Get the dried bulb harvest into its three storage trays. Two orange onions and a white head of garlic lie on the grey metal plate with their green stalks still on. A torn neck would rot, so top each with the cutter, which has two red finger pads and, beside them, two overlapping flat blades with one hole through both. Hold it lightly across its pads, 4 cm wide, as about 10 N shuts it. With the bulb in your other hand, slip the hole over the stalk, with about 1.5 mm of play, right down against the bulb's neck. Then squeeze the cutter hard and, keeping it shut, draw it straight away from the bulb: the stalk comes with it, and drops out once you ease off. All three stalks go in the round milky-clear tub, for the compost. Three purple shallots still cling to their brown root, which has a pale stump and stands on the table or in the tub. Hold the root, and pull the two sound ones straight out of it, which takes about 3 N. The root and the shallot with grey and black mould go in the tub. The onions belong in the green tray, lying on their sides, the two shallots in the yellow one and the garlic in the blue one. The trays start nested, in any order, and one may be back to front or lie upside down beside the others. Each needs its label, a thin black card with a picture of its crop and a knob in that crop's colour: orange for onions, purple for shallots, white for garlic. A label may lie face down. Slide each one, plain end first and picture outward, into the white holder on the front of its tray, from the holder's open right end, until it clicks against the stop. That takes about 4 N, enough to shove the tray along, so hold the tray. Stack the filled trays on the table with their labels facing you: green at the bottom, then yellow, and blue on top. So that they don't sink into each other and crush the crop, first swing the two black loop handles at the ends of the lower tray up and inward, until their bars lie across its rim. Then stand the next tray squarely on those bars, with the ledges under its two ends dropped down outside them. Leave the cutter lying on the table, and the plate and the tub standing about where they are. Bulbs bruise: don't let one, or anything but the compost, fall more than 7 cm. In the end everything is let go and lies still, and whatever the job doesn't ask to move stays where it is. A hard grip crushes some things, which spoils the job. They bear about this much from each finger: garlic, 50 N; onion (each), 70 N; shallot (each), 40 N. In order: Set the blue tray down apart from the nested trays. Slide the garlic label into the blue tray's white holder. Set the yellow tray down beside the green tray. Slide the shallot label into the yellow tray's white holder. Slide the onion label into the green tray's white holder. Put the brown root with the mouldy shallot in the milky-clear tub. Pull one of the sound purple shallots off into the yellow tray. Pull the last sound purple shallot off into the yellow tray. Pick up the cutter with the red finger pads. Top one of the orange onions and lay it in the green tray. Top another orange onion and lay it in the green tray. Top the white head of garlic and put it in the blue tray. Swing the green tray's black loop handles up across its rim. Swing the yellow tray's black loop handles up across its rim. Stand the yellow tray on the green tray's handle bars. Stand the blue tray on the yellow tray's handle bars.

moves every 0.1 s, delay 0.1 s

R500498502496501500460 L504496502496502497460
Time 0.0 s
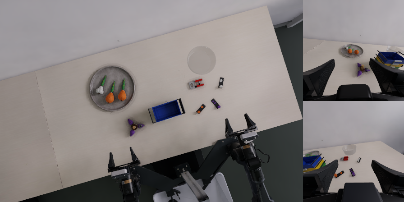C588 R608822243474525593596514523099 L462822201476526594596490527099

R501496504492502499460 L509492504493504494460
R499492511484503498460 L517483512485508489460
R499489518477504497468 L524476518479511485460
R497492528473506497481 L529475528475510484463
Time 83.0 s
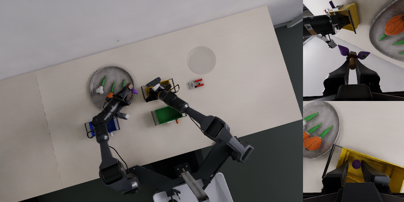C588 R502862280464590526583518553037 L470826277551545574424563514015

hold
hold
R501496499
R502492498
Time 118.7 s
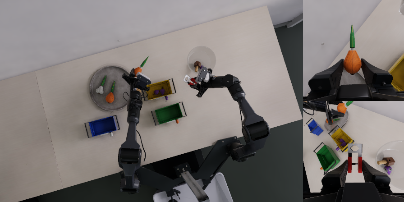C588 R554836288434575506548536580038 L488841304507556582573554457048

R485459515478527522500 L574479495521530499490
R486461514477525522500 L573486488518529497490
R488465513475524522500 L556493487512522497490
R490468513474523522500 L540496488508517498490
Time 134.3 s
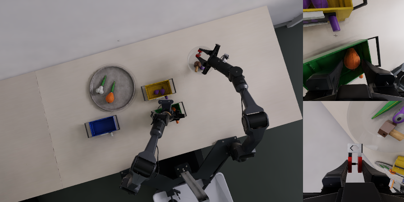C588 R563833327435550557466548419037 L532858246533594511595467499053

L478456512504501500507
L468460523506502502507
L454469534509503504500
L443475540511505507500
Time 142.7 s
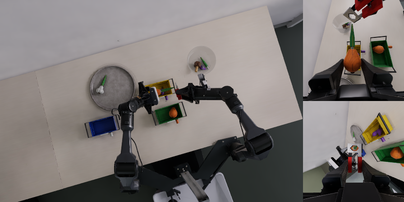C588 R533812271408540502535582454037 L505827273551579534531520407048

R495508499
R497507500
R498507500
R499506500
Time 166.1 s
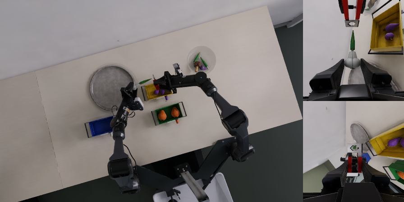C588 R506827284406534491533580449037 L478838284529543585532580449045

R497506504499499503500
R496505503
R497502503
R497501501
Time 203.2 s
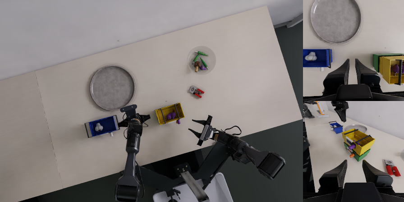C588 R554844231420550533538500593045 L471838243492597523597502526016

L424510488502503497500
L425510482503502498500
L426508478504502499500
L428508472505501501500
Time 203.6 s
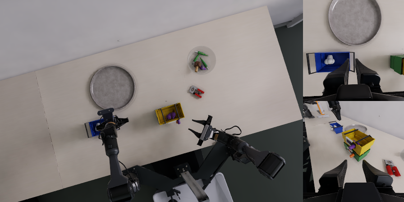C588 R554844231420550533538500593045 L445841237495597525597498525016

L430508468505501502500
L437510466505500503500
L443511466505500503500
L461513476504500502500
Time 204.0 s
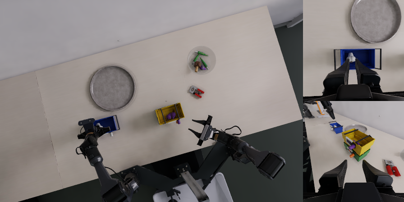C588 R554844231420550533538500593045 L422843226492595531597500525016

L477514486
L491510495
L498506499
L500504500
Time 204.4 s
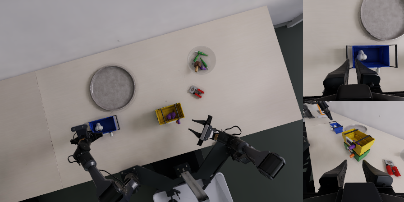C588 R554844231420550533538500593045 L416846223491594533597501524016

L500503499
L500503499
L500503499
L501502499
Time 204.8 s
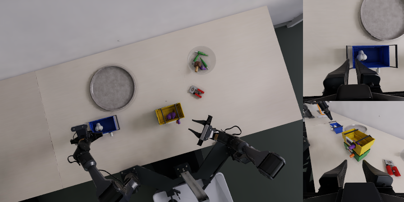C588 R554844231420550533538500593045 L416846223491594533597500525016

hold
hold
hold
hold
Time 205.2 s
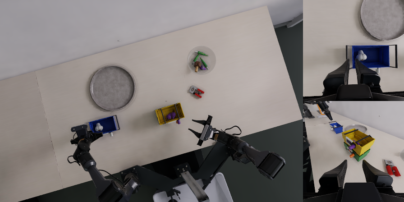C588 R554844231420550533538500593045 L417847222492594533597500525016

L501504501
L501508503500500501500
L501514506
L500518508
L501521509
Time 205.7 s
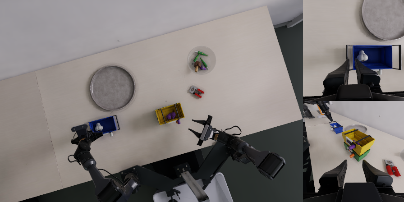C588 R554844231420550533538500593045 L416851223491594533596500526016

L501521510
L500519509
L500516509
L500510507
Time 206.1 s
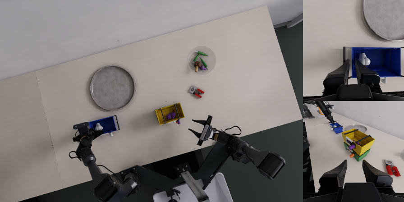C588 R554844231420550533538500593045 L416858225491594533596500526016

L500506505
L501503503
L501501502
L501500502500501501492
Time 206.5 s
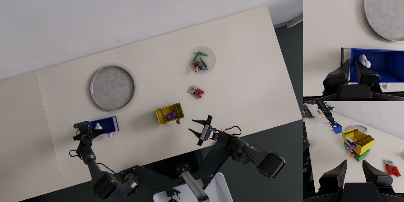C588 R554844231420550533538500593045 L416859226491594533596500526016

L501500502500501501492
L502500502
L502500501
L502500501
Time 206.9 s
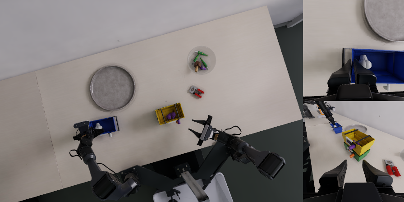C588 R554844231420550533538500593045 L416859227490594533597501526006

hold
L501500500500501500494
L501500499500501500494
hold
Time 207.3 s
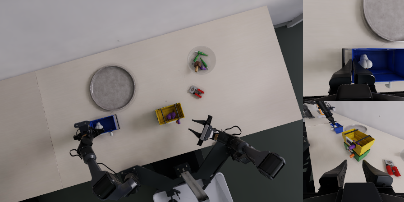C588 R554844231420550533538500593045 L416859227490594533597501525003

hold
hold
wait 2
L500494499
L500488500
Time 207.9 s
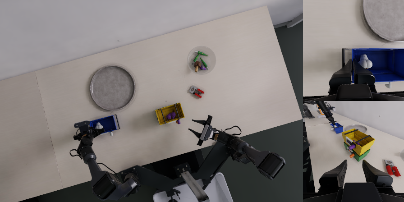C588 R554844231420550533538500593045 L416859227490594533597501525003

L501474500
L500461503
L506452514502499501498
L513450525502500501498
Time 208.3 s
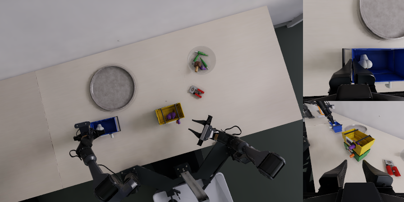C588 R554844231420550533538500593045 L419852226493595531597500523003

L521457530
L525464530502500501498
L526468529503500501498
L517474523503499501498
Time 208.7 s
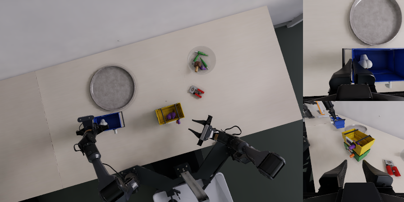C588 R554844231420550533538500593045 L427843235494595530598500519003

L518474522504499501498
L522473524504498501498
L528470527504499501498
L521473522504498501498
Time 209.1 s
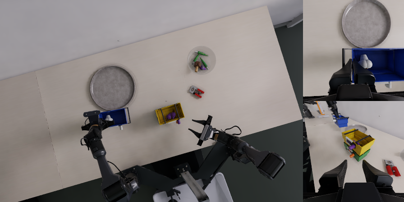C588 R554844231420550533538500593045 L436839241495595530598500517003

L522474520504498501498
L526473520504498501498
L531471522504498501498
L524474519504498501498
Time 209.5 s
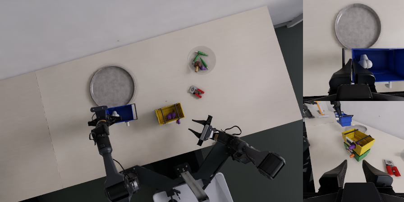C588 R554844231420550533538500593045 L445835246495595529599500516003

L525475517505497501498
L529475516505497501498
L534473517505496501498
L526475515505497501498
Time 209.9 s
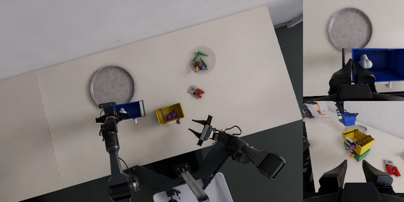C588 R554844231420550533538500593045 L456831249494596529599501516003

L527476513505496500498
L532476512505496500498
L537475512505496500498
L529477511505497500498
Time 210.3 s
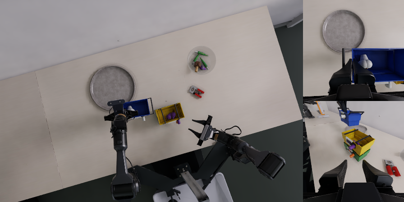C588 R554844231420550533538500593045 L467828251493596529598501518003

L529478508505496500498
L533479506505496500498
L538479505505495499498
L530480506505496499498
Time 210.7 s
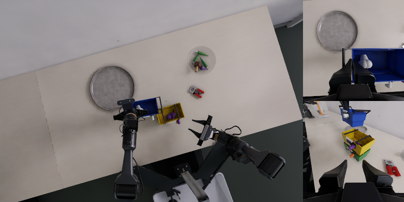C588 R554844231420550533538500593045 L478826252492596529598502519003

L530481504505495499498
L533482501505495499498
L538482499505494499498
L530483501505495499498
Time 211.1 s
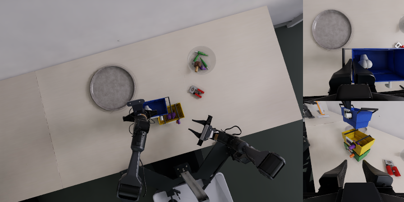C588 R554844231420550533538500593045 L489824250491595529598503521003

L530484498505495498498
L530486496504495498498
L530487495504494498498
L529487496505495498498
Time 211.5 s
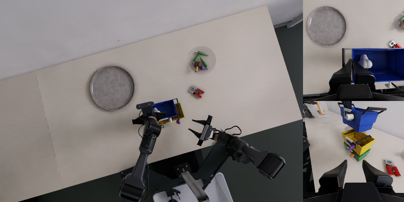C588 R554844231420550533538500593045 L500823247491595528597503524003

L518487500505495499498
L513490502504496498498
L511493502504496498498
L511495502504496498498
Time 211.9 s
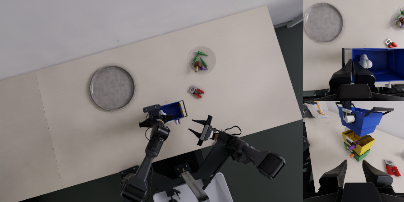C588 R554844231420550533538500593045 L505823244490595528596502526003

L512496501504497498498
L510497501503497498498
L508497503504497498498
L506498505504497499498
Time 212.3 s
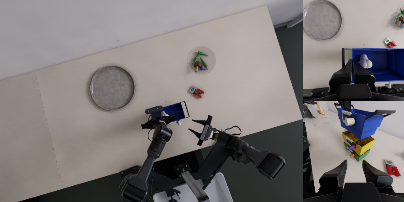C588 R554844231420550533538500593045 L508824242490596528596502528003

L504500506504498499498
L503500507504498498498
L503497508505498498498
L503495508505498498498
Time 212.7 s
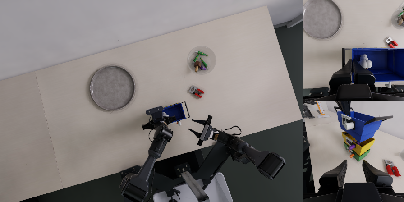C588 R554844231420550533538500593045 L508826242489596527596503528003

L503493508505498498498
L503492508504499498498
L503492508504499498498
L503492508504499499498
L502492507504499499498
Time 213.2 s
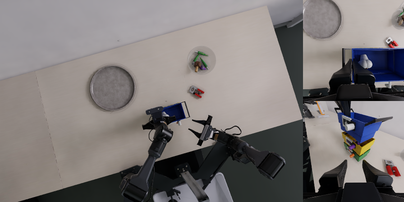C588 R554844231420550533538500593045 L508826242490595528596502529003

L502493506503499499498
L502496504
L501497502
hold
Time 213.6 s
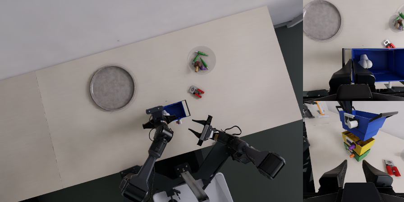C588 R554844231420550533538500593045 L509825244490595531596500529003

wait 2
L500501498
L501503496502500500498
L502505495
L502507494
L501505494
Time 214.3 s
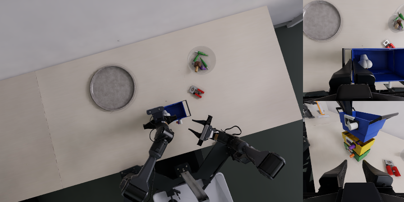C588 R554844231420550533538500593045 L510826243490594532596500529003

L500504495
L499504497
L499503497
L498501498
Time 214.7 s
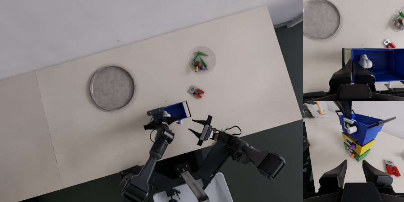C588 R554844231420550533538500593045 L510828243490594532596500530003

L498500497
L498500497
L498500497
L499500497
L499500498
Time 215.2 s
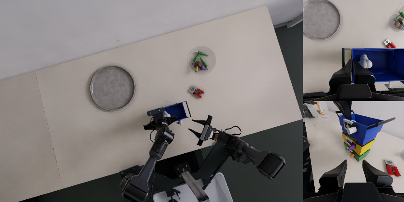C588 R554844231420550533538500593045 L510828242490594532596500529003

hold
hold
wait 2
L500501501501500500498
L500502501502501501498
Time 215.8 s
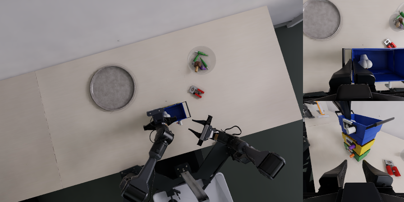C588 R554844231420550533538500593045 L509828242490594533596500529003

hold
hold
L500500500500500500514
L500500500500500500507
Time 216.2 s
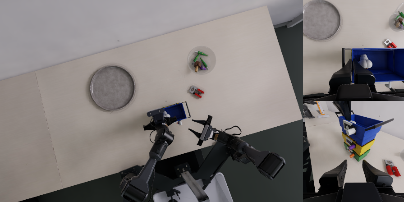C588 R554844231420550533538500593045 L509828242490593534596500529006

hold
L499502499
L499502499
L499502499
